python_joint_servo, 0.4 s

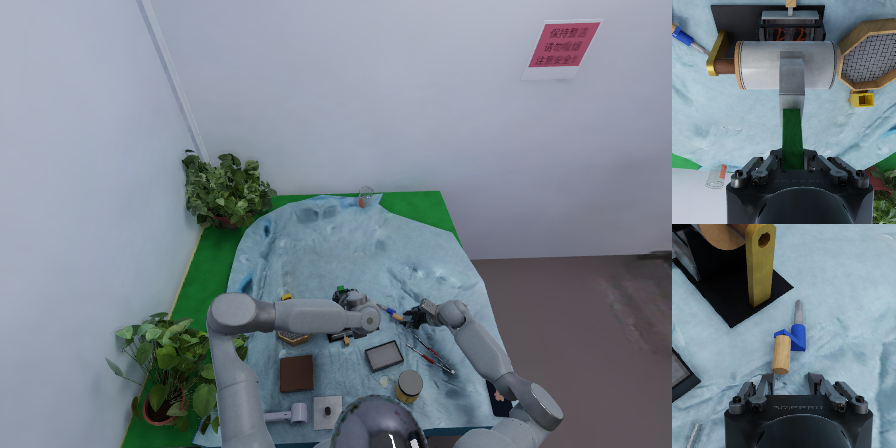R joints -32 45 -16 75 12 -26 -46, 578 -233 15, 37 45 -81, 86 -50 12, 39. L joints -34 -71 81 -103 35 17 82, 571 25 276, 68 15 -71, -21 98 0, 24. Camera -54 47 1345, 67 -1 -75, -5 -100 -2
right.servo_j([-0.564, 0.788, -0.283, 1.308, 0.201, -0.453, -0.808])
right.gripper.move(0.039)
left.servo_j([-0.599, -1.248, 1.410, -1.801, 0.606, 0.296, 1.427])
left.gripper.move(0.024)

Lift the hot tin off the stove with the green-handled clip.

right.servo_j([-0.575, 0.722, -0.260, 1.379, 0.227, -0.476, -0.832])
right.gripper.move(0.040)
left.servo_j([-0.654, -1.268, 1.464, -1.803, 0.556, 0.325, 1.384])
left.gripper.move(0.000)
